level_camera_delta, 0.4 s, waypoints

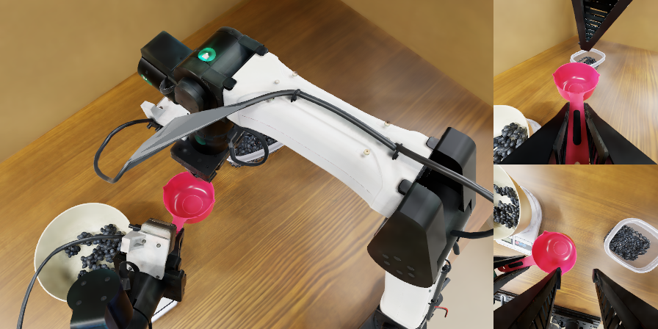R -67 552 264, -16 99 2, 52 7 85, 40. L -120 599 160, 26 41 87, 96 0 -28, 19. Camera 745, 0 90 43, 100 0 0

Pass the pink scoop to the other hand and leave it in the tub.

R489544501499497501500 L501500500500500500481
